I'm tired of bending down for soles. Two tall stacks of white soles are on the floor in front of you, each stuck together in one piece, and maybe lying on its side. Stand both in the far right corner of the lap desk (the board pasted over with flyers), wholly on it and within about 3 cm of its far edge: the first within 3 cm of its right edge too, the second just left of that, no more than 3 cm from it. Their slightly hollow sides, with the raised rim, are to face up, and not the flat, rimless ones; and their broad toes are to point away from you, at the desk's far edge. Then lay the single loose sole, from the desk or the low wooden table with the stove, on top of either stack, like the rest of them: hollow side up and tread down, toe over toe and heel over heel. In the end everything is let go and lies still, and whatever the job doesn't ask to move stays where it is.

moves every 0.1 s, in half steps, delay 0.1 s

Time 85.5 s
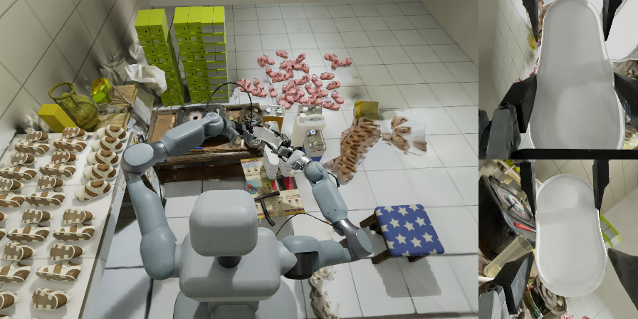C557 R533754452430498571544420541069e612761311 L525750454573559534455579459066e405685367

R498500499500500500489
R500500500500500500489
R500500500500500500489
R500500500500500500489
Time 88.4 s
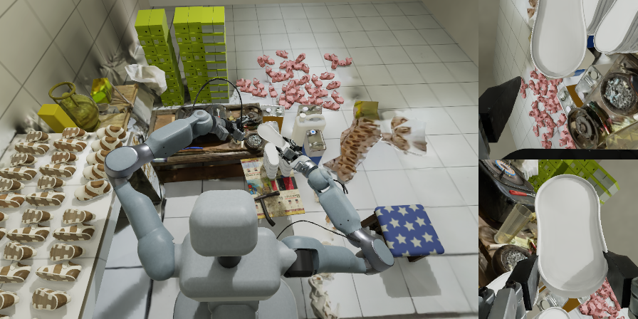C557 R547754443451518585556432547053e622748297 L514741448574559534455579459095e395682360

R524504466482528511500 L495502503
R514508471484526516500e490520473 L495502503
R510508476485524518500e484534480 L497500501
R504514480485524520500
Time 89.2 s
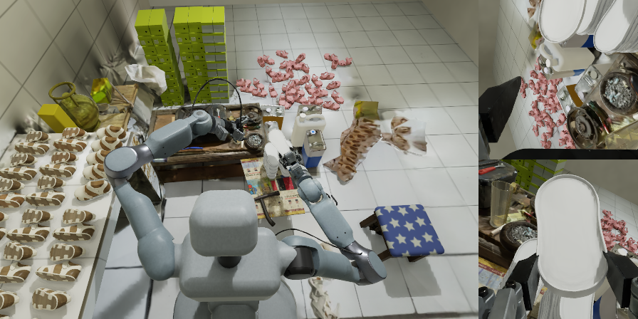C557 R553761434479533592587463533053e616758290 L514741449574559534455580459095e394682360

R479534499484518524500
R473534504483518526500
R473536506481516525500e501496547
R474542508482514522500e492506542
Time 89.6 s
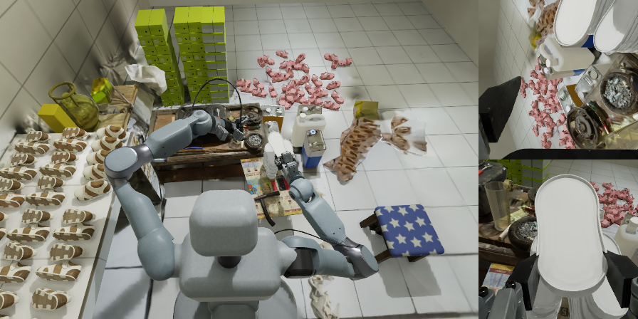C557 R549768434485541590596485523053e613763296 L514741449574559534455580459095e394682360

R479540512485512518500
R482532509491508516500
R493526508496506507500e508490515
R499526508e522468516
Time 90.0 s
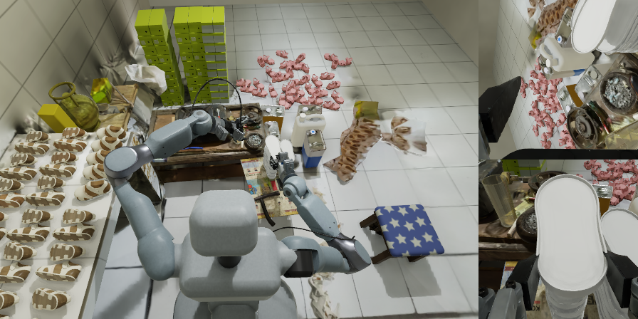C557 R544775436486547587599499517053e610766302 L514741449574559534455580459095e394682360

R502526507
R500522506
R500518506497500501500e519472513
R500514506e524462516
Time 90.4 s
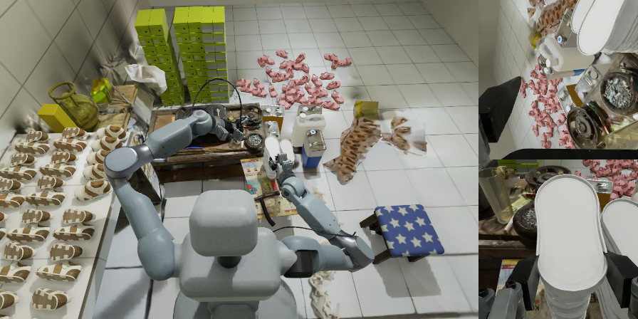C557 R544780437486548587599500516053e612762303 L514741449574559534455580459095e394682360

R506514506
R501516504
R501512504e513478511
R499506502e513476511
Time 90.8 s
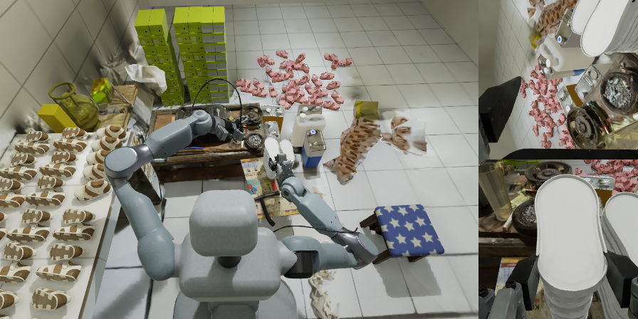C557 R543783438485548586599500517053e615758305 L514741449574559534455580459095e394682360

R506502502
hold
hold
hold
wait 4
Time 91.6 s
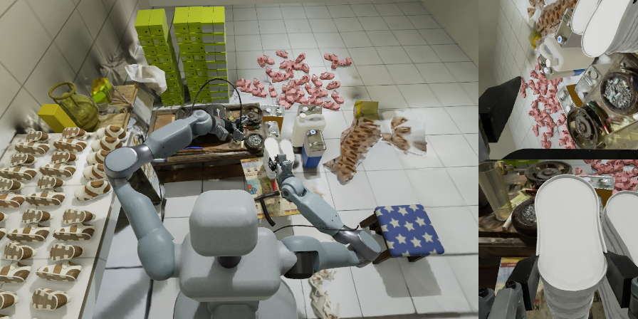C557 R544783438486548586599500516053e617755306 L514741449574559534455580459095e394682360

R501506498499502502500
R501512496
R499514496497502501500
R499514497e508484509
R498514499e511480512
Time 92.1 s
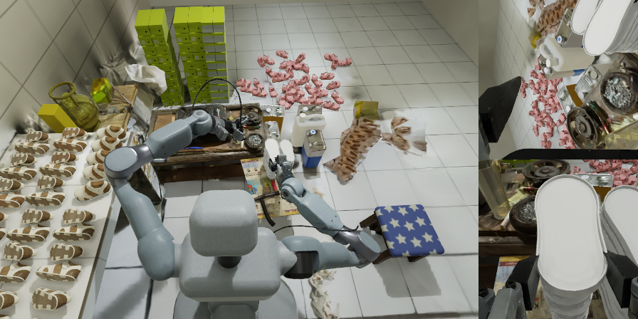C557 R544785438486549586599501515053e617755306 L514741449574559534455580459095e394682360

R502510501
R500512500
R500512500
R501512498
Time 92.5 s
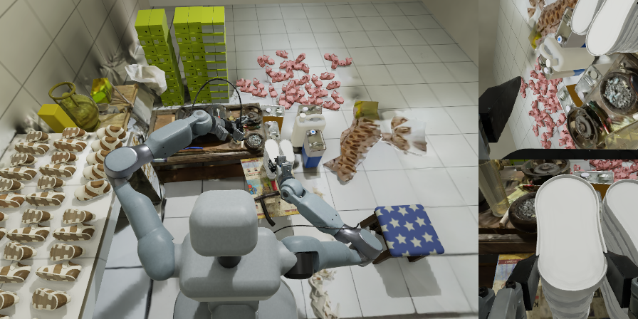C557 R544787438487549586599501515053e618753307 L514741449574559534455580459095e394682360

R499514497e504490506
R498516499e504490508
R499516497
R500500500500500500500
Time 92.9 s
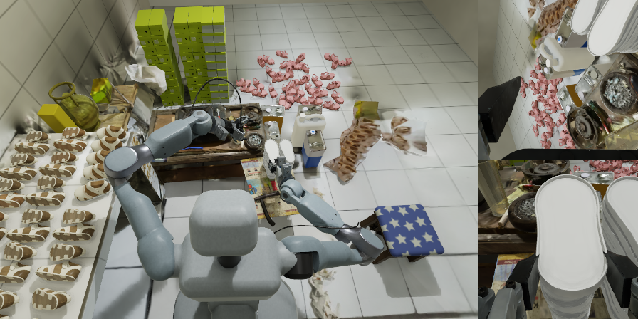C557 R544788438487548587599501515053e618752308 L514741449574559534455580459095e394682360

R500500500
hold
hold
R500502500500500500516
R500502500500500500516
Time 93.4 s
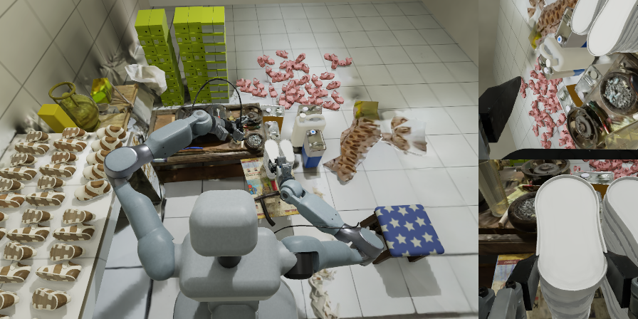C557 R544788438487548587599501515055e618752308 L514741449574559534455580459095e394682360

R500502500500500500512
hold
hold
hold
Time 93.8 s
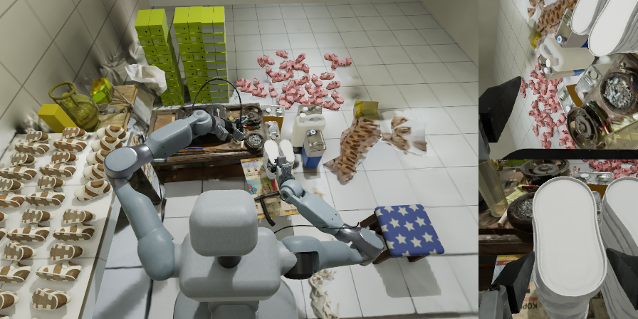C557 R545788438487548587599501514068e619751307 L514741449574559534455580459095e394682360

hold
R501484479
R504468461
R505454453500500500505
R505448453
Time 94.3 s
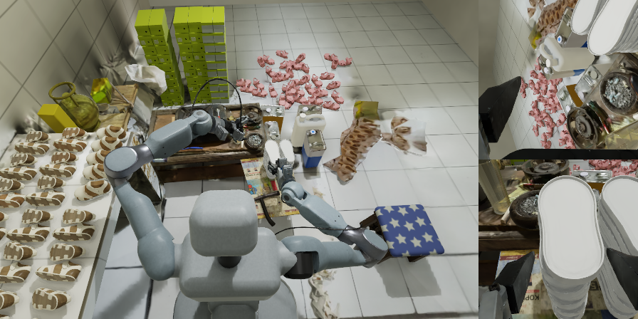C557 R546784432487549586599501514070e622746304 L514741449574559534455580459095e394682360

R504444449503498499512
R506442445503498499510
R505442441503500499526
R505440441503500499522
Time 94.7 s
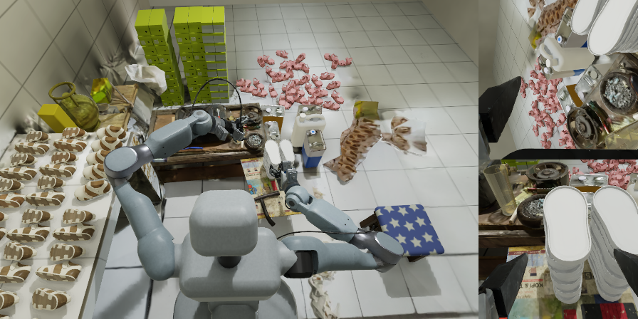C557 R548774421487548587599501514087e627733299 L514741449574559534455580459095e394682360

R499462464500498500514
R497484489
hold
hold
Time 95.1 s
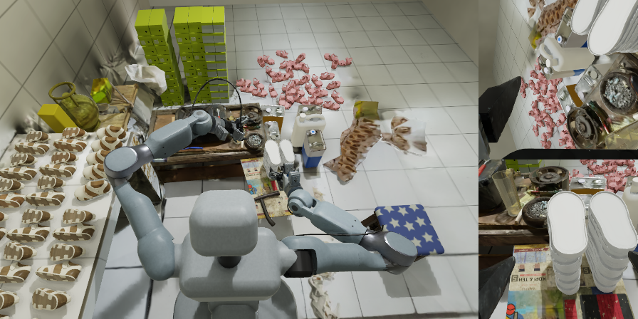C557 R548770416487549586599501515101e630722296 L514741449574559534455580459095e394682360

R500496500
R500496500
hold
hold
hold
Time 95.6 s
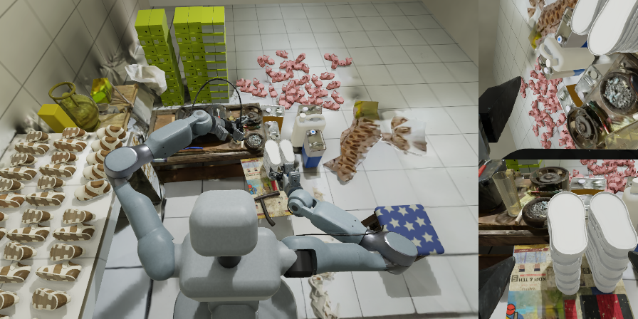C557 R548769416487548586599501515101e630722296 L514741449574559534455580459095e394682360

hold
hold
hold
hold
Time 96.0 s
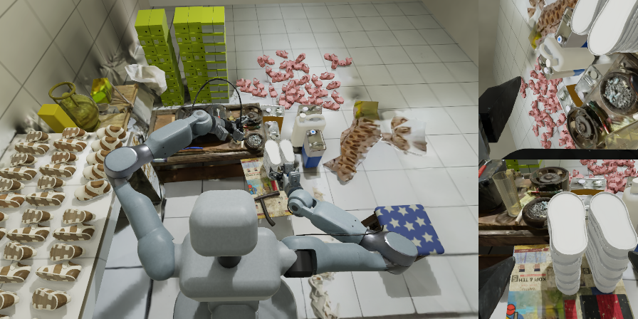C557 R548769416487548586599501515101e630722296 L514741449574559534455580459095e394682360

hold
hold
hold
hold
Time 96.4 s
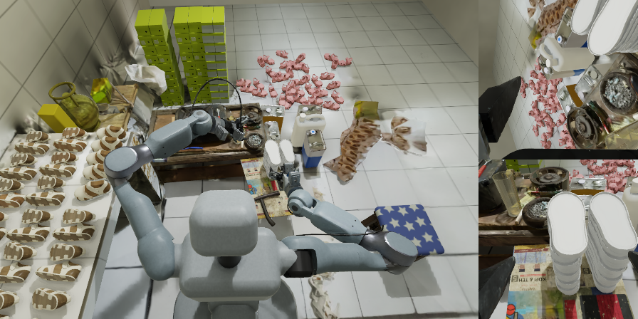C557 R548769416487548587599501515101e630722296 L514741449574559534455580459095e394682360

hold
hold
hold
hold
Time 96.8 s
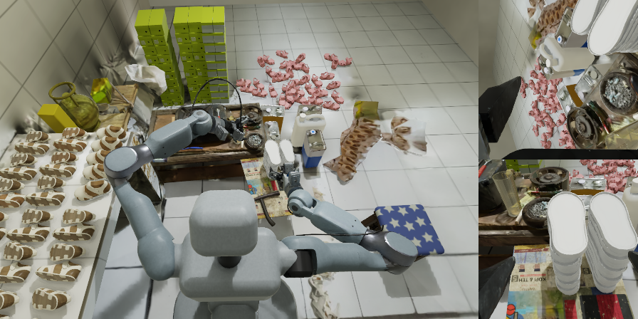C557 R548769416487548587599501515101e630722296 L514741449574559534455580459095e394682360

done
